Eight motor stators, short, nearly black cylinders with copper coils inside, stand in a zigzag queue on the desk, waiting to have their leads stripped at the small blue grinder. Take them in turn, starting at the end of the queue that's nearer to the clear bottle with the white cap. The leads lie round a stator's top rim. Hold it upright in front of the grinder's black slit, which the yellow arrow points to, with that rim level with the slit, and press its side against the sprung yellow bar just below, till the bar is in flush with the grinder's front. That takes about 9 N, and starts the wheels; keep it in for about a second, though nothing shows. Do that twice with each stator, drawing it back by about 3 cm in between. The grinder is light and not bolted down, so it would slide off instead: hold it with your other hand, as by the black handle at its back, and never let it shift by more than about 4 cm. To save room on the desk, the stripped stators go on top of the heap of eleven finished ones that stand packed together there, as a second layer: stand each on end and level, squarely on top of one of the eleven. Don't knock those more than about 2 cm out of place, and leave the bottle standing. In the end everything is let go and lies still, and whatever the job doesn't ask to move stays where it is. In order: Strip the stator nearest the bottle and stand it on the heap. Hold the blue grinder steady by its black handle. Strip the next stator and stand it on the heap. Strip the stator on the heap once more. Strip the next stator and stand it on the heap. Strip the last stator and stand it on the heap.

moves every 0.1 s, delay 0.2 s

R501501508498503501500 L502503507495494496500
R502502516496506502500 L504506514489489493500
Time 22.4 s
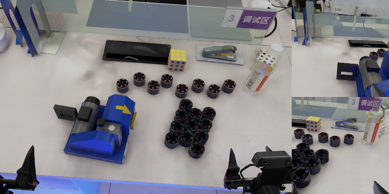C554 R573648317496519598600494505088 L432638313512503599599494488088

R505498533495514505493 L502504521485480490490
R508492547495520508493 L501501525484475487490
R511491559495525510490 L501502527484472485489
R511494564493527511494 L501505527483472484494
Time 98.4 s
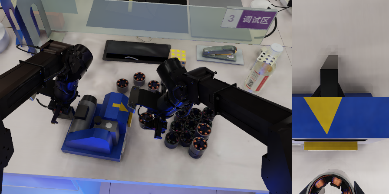C554 R508664345453588507515500599044 L444667355468595505516500599014

R497496498 L513504494497502494490
R498496499 L514504494497502494490
R499497499 L514504495497502494490
R499498499 L513504495497502494490
L513504494497502494490
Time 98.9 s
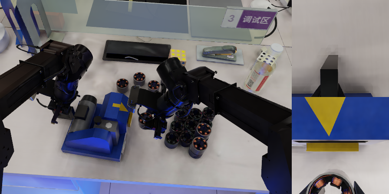C554 R508664345452588506515501599044 L444667355468595505516500599014

L514504494497502494490
R493499502 L514504495497502494490
R485499504500499500490 L514504494497502494490
R478500505501498501490 L513504494497502494490
R476502503500499502490 L513504495497502494490
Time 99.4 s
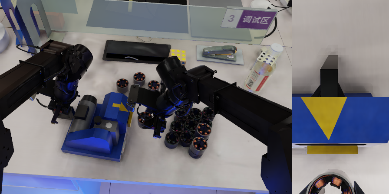C554 R506663346452587506515502599044 L444667355468595505516500599014

R477502503501500503490 L514504495497502494490
R471501504503498506490 L514504494497502494490
R472501505504497506490 L513504494497502494490
R474500504504497506490 L514504495497502494490
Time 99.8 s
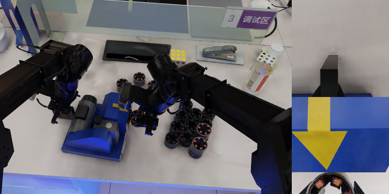C554 R502663346452587505515503599044 L444667355468595505516500599014

R475499504504497507490 L514504495497502494490
R475498504504497507490 L514504494497502494490
R475498504505496507490 L514504494497502494490
R475498504505496507490 L514504495497502494490
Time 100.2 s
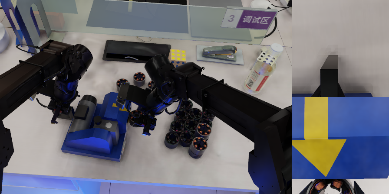C554 R501663346452588504516504599044 L444667355468595505516500599014

R475498504505496507490 L514504495497502494490
R475499504505496507490 L514504494497502494490
R475499504505496507490 L514504494497502494490
R475498504505496507490 L514504495497502494490
R475498504505496507490 L514504495497502494490
R475499504505496507490 L514504494497502494490
R475499504505496507490 L514504495497502494490
R475498504505496507490 L514504495497502494490
R483499503504496505490 L514504494497502494490
R492500502504497504490 L514504495497502494490
R502500501503497502490 L514504495497502494490
R512501499502498501490 L514504494497502494490
R516501499502499501490 L514504495497502494490
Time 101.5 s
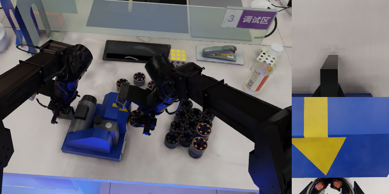C554 R502663346453588504516504599044 L444667355468595505516500599014

R522499498502501500490 L514504495497502494490
R528497504503515500490 L514504494497502494490
R530498507502527500490 L514504494497502494490
R532499511502535499490 L514504495497502494490
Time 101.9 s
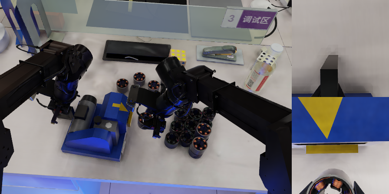C554 R509664345452588506519504598044 L444667355468595505516500599014

R533498513502537499490 L514504495497502494490
R534498514502537499490 L514504494497502494490
R535499514502538499490 L514504494497502494490
R536499513502538499490 L514504495497502494490
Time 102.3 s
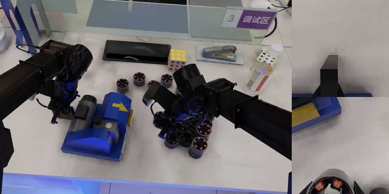C554 R520663346459588524556503583044 L444667355468595505516500599014

R536499513502538499490 L514504495497502494490
R537498513502539499490 L514504494497502494490
R537498512502539499490 L514504495497502494490
R538498511503539498490 L514504495497502494490
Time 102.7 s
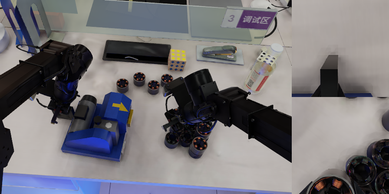C554 R533663349475589539587502550044 L444667355468595505516500599014

R539499511502539498490 L514504494497502494490
R540499510502539497490 L514504495497502494490
R541499509502539497490 L514504495497502494490
R535502504501535497490 L514504494497502494490
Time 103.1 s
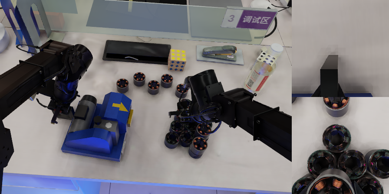C554 R545663352496589546600502505044 L444667355468595505516500599014

R530504498501532497490 L514504495497502494490
R518507493501520496490 L514504495497502494490
R509508490502510496490 L514504494497502494490
R505505494502504496490 L514504495497502494490
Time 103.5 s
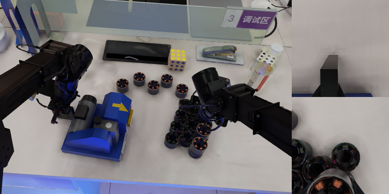C554 R554664353514589544594501466044 L444667355468595505516500599014

R505499500503502496490 L514504495497502494490
R507496504503502496490 L514504494497502494490
R508497504503502496490 L514504495497502494490
R507497503502502496490 L514504494497502494490
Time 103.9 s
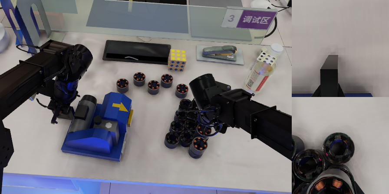C554 R554666350516589542593501462044 L444667355468595505516500599014

R507497503502502496490 L514504494497502494490
R506498502502502497490 L514504495497502494490
R503499502 L514504495497502494490
L514504494497502494490
